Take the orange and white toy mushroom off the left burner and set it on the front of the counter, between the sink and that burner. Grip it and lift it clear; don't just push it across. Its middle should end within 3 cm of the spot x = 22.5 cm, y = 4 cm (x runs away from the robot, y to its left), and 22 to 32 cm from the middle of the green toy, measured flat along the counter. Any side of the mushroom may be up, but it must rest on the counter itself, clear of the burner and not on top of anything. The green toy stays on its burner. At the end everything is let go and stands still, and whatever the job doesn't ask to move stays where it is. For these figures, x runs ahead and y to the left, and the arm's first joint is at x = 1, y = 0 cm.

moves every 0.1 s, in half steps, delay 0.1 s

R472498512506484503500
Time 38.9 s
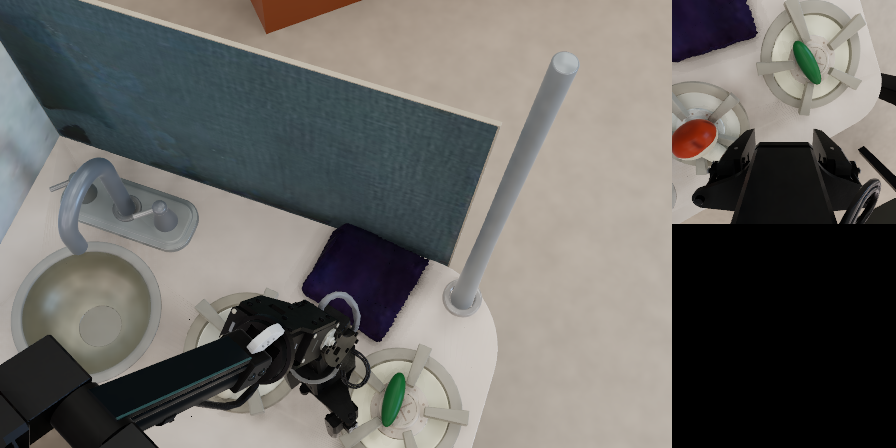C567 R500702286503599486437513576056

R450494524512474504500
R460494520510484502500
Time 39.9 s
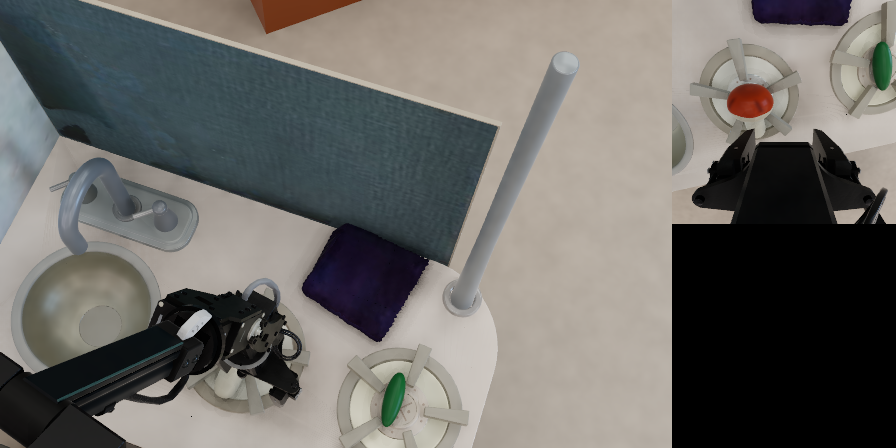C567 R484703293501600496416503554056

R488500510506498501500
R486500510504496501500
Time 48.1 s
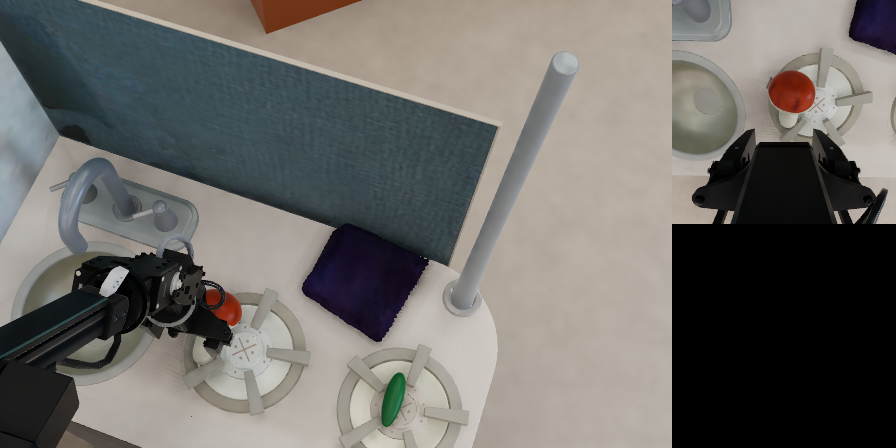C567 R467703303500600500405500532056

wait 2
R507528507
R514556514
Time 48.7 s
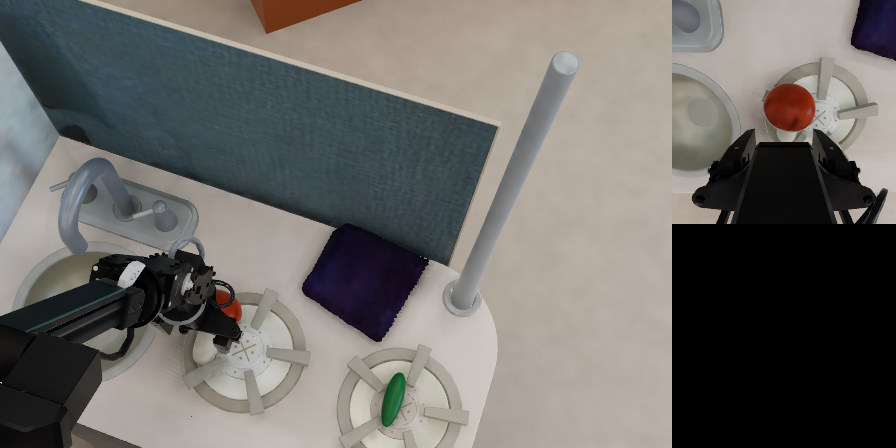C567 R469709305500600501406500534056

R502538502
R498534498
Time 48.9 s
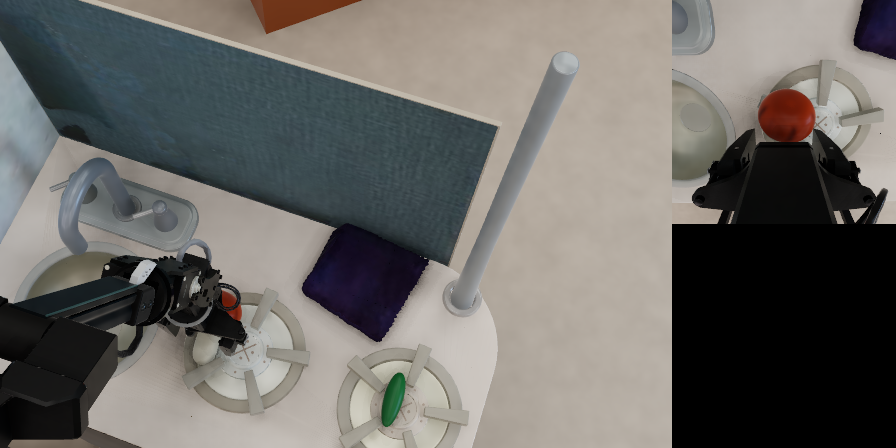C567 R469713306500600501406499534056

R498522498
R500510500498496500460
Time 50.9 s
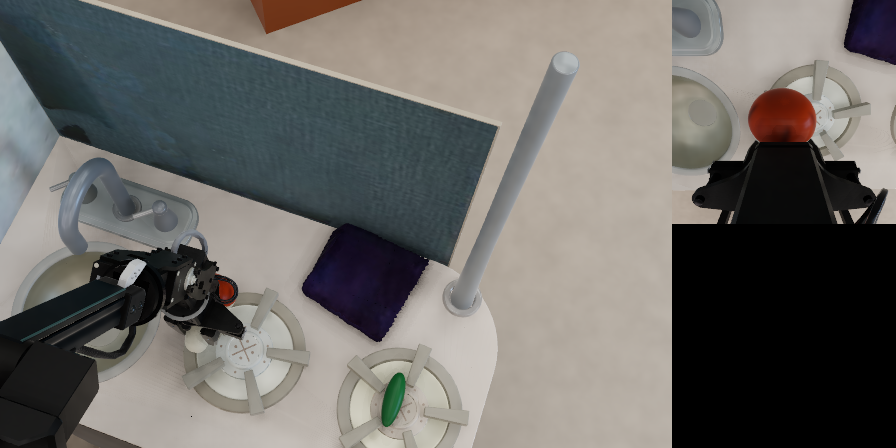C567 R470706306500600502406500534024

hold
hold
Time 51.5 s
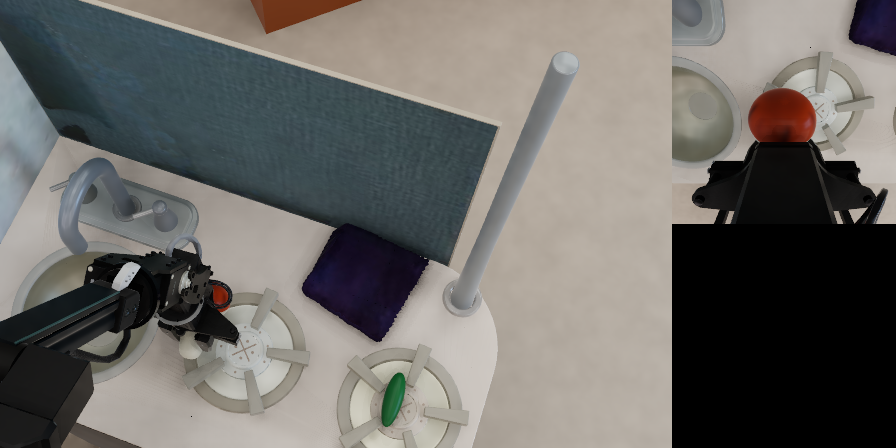C567 R467706303499600498405500532024

R445504453483480505490
R449518453483482505490
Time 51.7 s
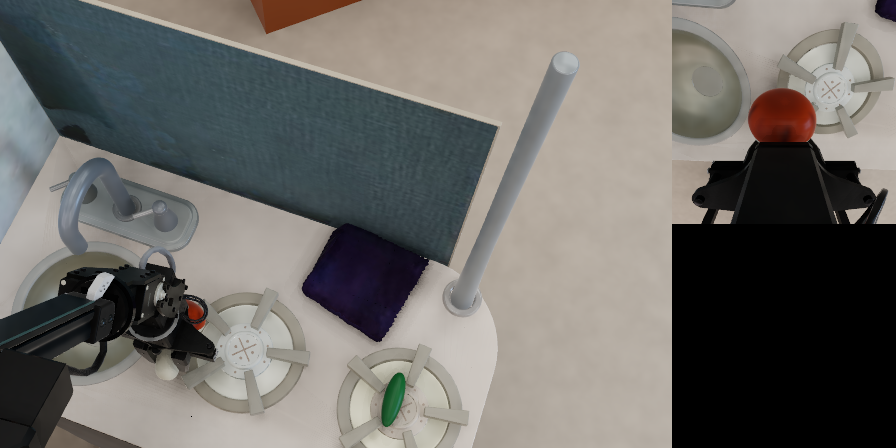C567 R463706299498600494404500527024

R450530456485482506490
R463542468485482506490
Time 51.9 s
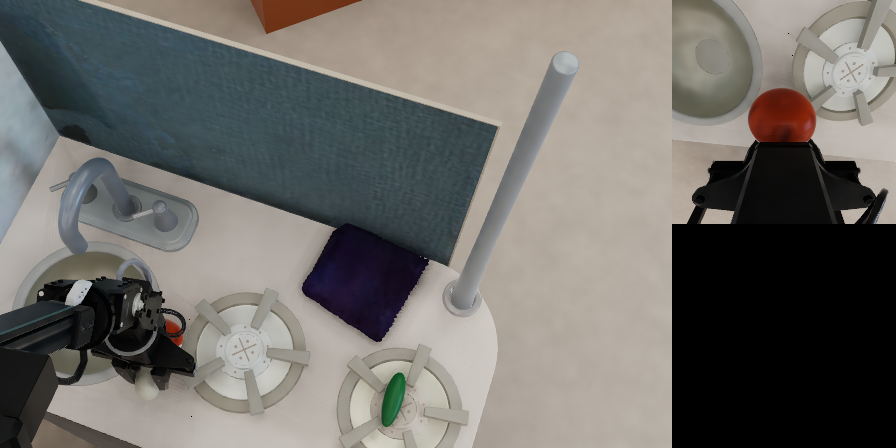C567 R456707293497599486402500520024

R475550478483482505490
R487546490491490503490
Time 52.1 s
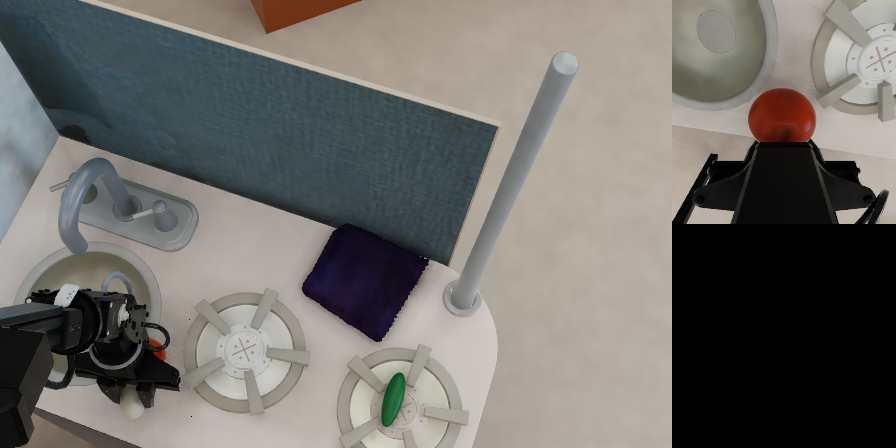C567 R454710290496598481401499514024

R492538499
R497524508
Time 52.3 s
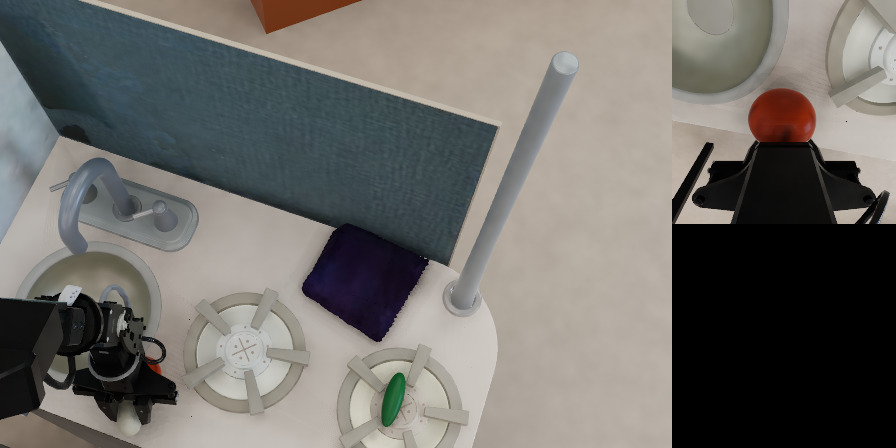C567 R452715286496597475401498510024

R499518508
R500510510504502501514
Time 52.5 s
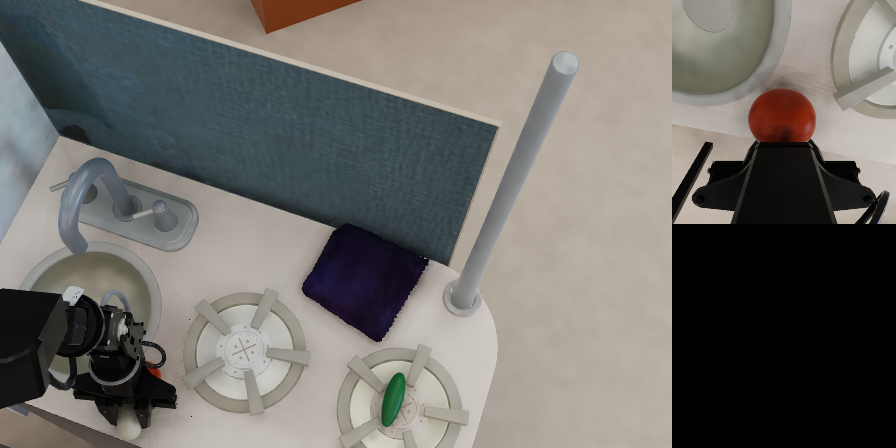C567 R451717286496596474400498510024

R500506510502502500514
R500504512504500499511
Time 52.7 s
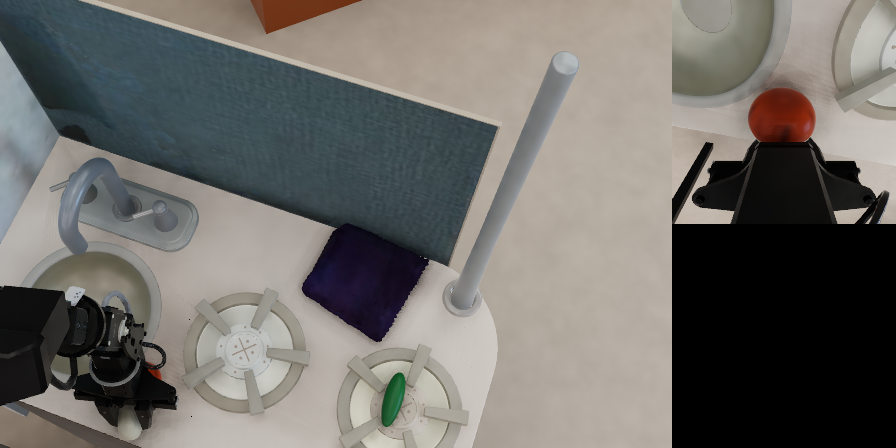C567 R451717285496596474401498510025

R500504510
R500504510
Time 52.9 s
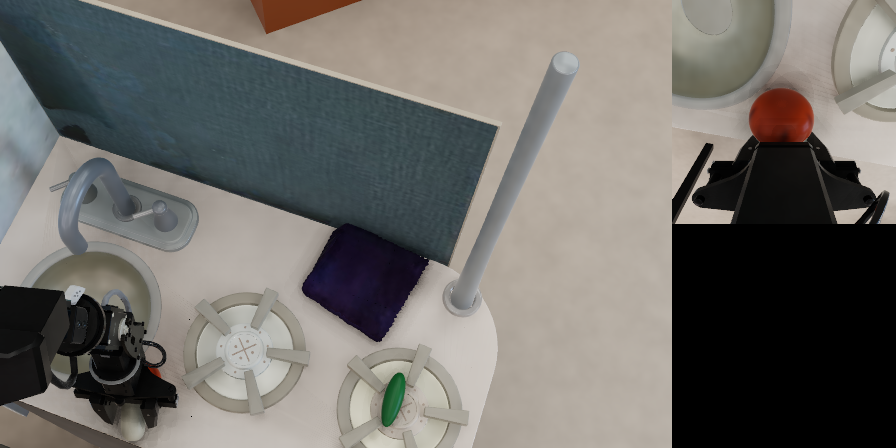C567 R451717286496597474401498510037

R502504511
R501504508
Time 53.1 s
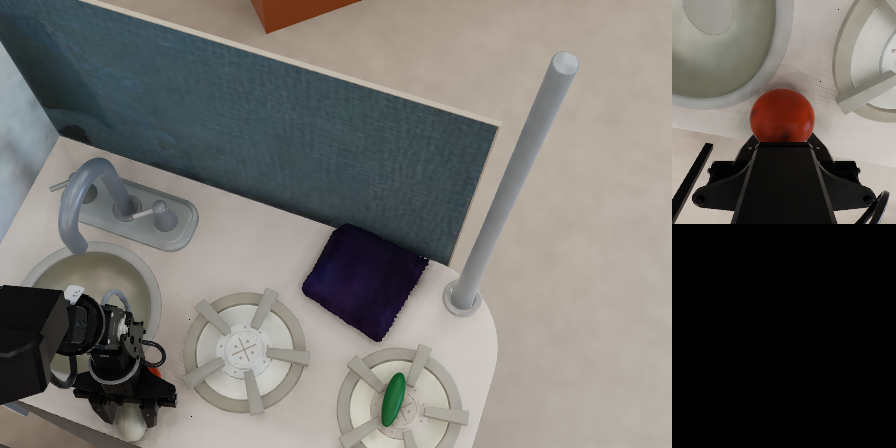C567 R451717286496597474400498510037

R501468504502500500520
R502434502502500500520
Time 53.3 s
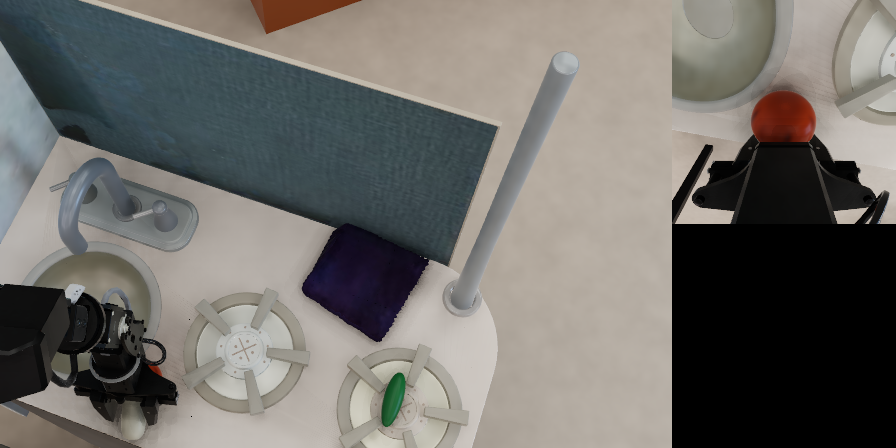C567 R451717287496597475400498510041

R499414494500502500511
R499410484
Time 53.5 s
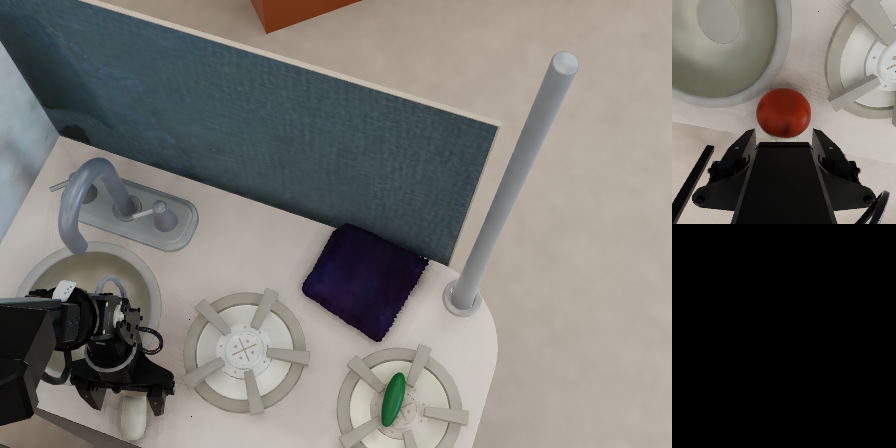C567 R452710289496597477400498510056

R499446484
R499480492
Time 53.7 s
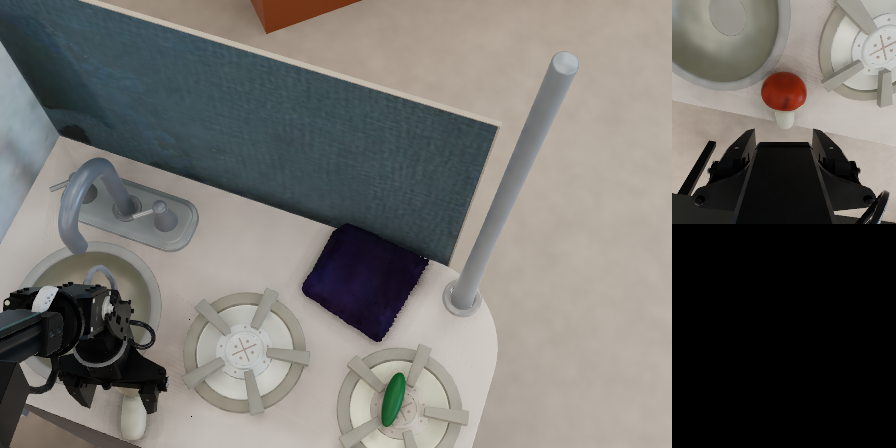C567 R451704287496597476400498510056

R500496490
R500500488
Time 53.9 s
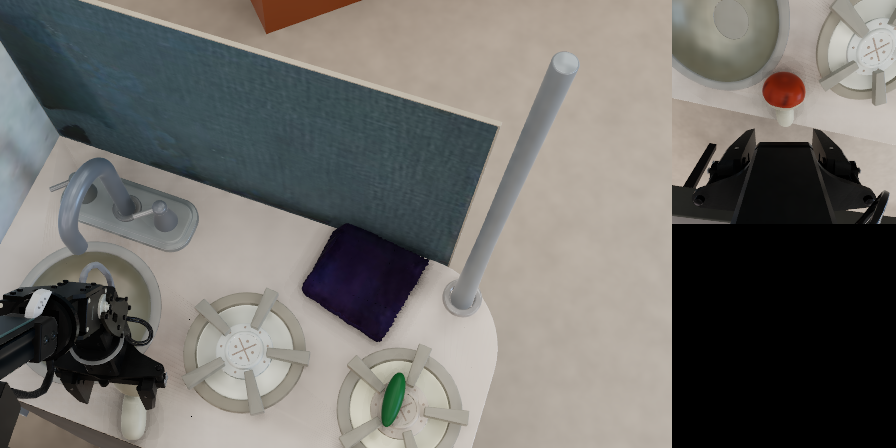C567 R452701288496598479400498510056

R500500490
R500500490
R499500492
R499500494
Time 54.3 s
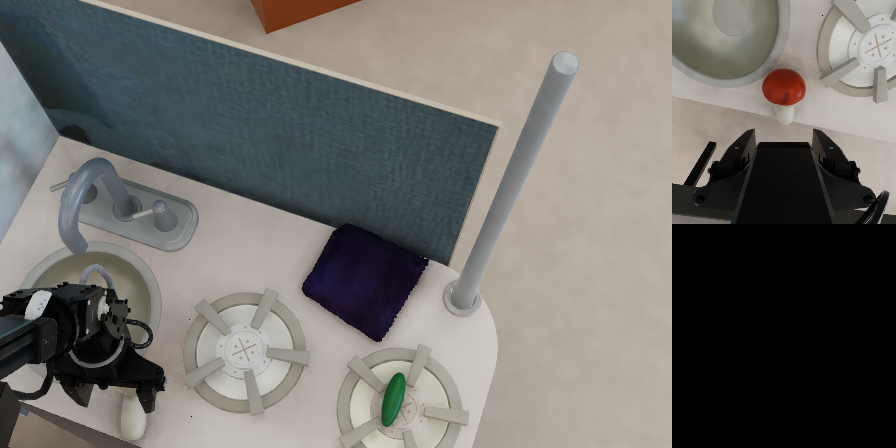C567 R451701287496597477400498510056

hold
hold
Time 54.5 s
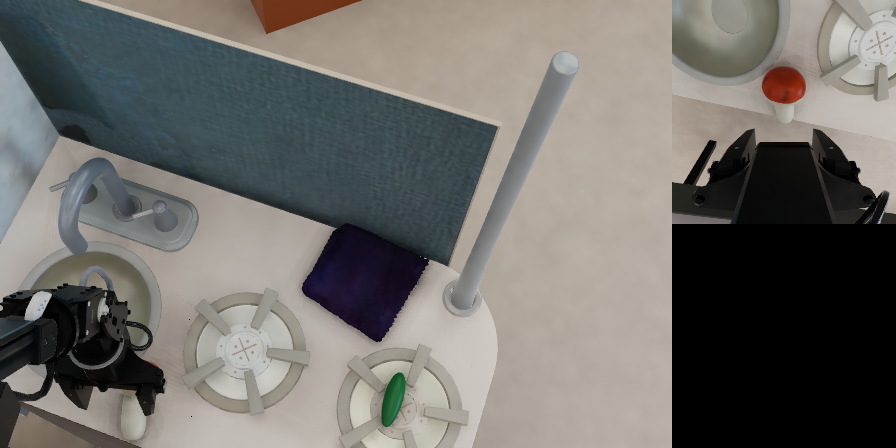C567 R451701287496597477400498510056

hold
hold
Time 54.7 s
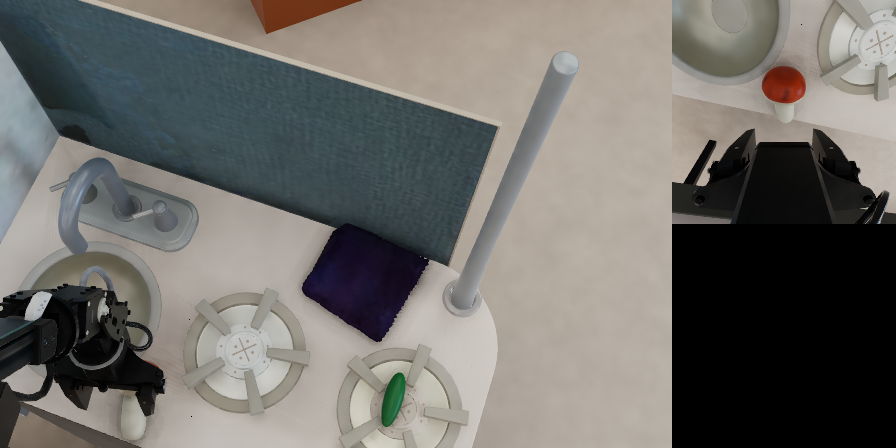C567 R451701286496597477400498510056

hold
hold
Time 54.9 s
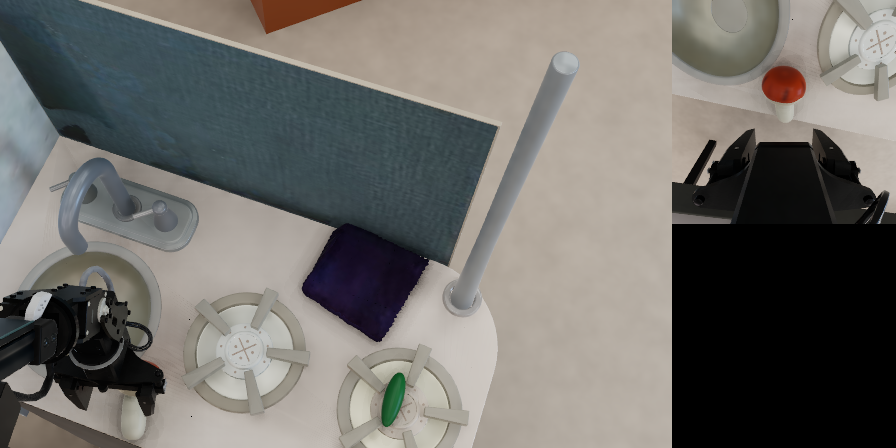C567 R451701286496597477400498510056

hold
hold
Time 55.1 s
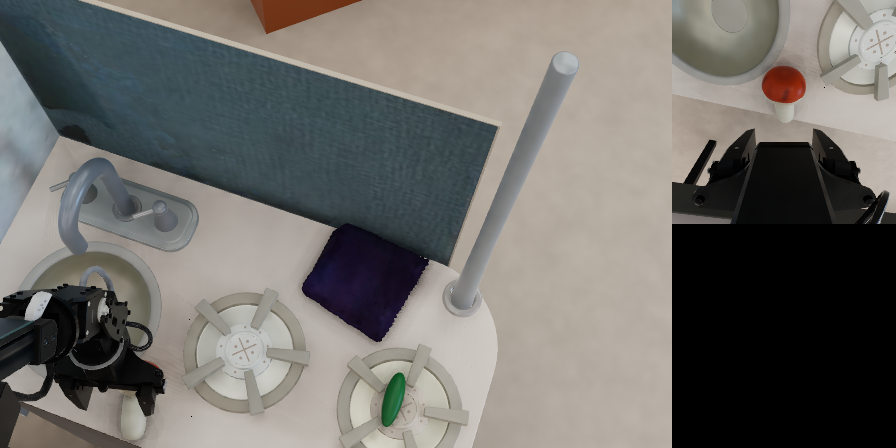C567 R451701286496597477400498510056

hold
hold
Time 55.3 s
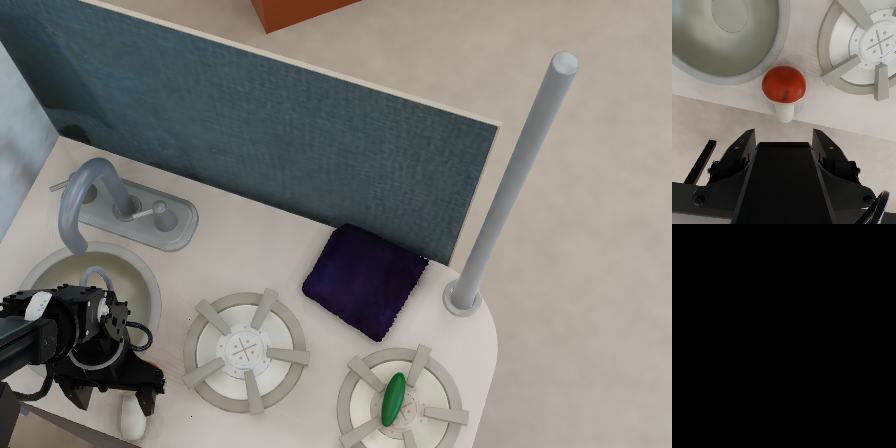C567 R451701286496597477400498510056

hold
hold
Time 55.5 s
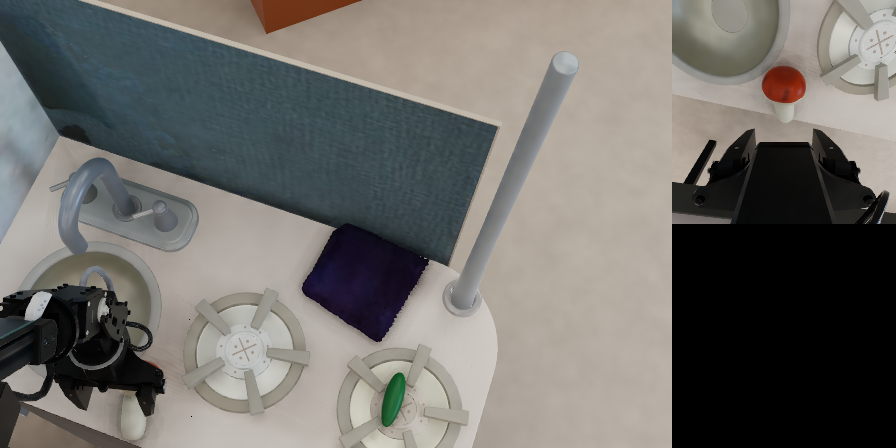C567 R451701286496597477400498510056

hold
hold
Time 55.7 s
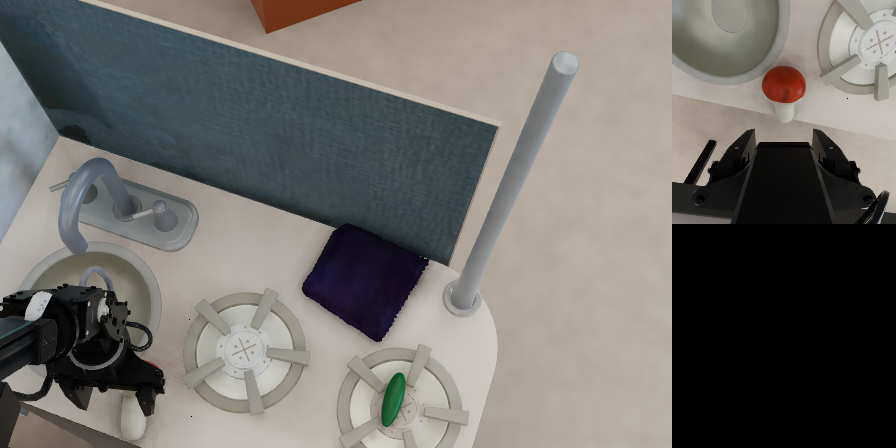C567 R451701286496597477400498510056

done
